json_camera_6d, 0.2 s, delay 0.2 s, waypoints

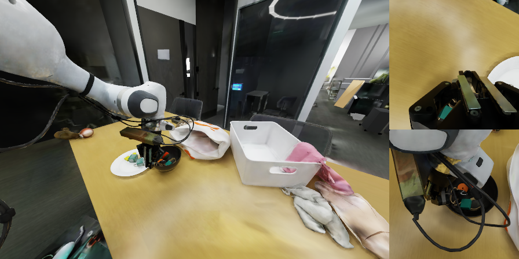R -201 159 509, -16 96 23, -94 -21 26, 15. Camera 471, -2 -89 -46
{"arm": {"position": [-0.201, 0.159, 0.509], "rotation": [-0.297, 0.177, -0.938, -0.942, -0.215, 0.258], "gripper": 0.015}}

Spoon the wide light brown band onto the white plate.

{"arm": {"position": [-0.214, 0.106, 0.520], "rotation": [-0.533, -0.030, -0.846, -0.786, -0.353, 0.508], "gripper": 0.000}}
